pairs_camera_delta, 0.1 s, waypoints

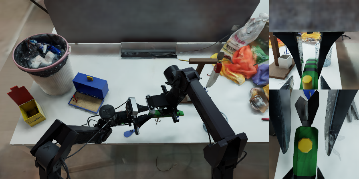R 118 99 793, -31 60 74, -18 -80 57, 24. L 69 96 777, 98 -20 7, 20 78 -59, 31. Camera 867, 1 -57 -82

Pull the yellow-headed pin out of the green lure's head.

R: position x=+0 y=+0 z=+0 rotation rx=-0.3 ry=+0.4 rz=+0.3 grip=-24 | L: position x=+2 y=+0 z=+0 rotation rx=+0.3 ry=+0.0 rz=+0.0 grip=-31
